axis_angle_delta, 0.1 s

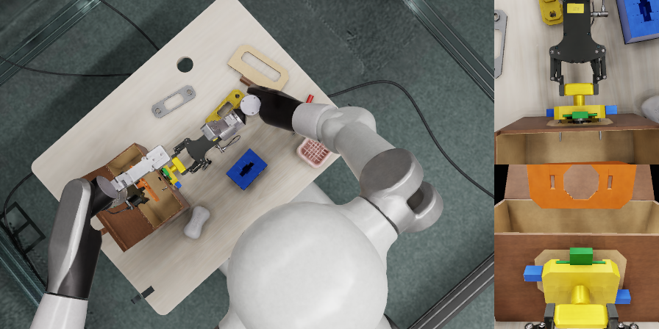R 373 58 69, 8 99 -10, 100 -8 0, 48. L 382 169 205, -1 -19 -98, -100 8 0, 14. Camera 182 -22 1421, 5 -4 -100, -67 -74 0

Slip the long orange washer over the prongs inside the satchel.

right position: 0.0 0.1 0.2; rotation: -1.00 -0.02 -0.01 1.3; gripper: 0.3
left position: 0.0 0.0 0.0; rotation: -0.17 0.15 -0.97 0.1; gripper: 0.0
